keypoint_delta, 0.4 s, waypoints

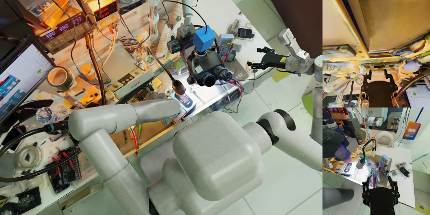R 389 899 447, -65 60 47, 61 3 79, 70. L -93 1068 358, -39 78 48, -77 1 -64, 49. Camera 1131, 0 97 25, 100 0 0

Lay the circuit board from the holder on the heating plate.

L538483475608485589553486506
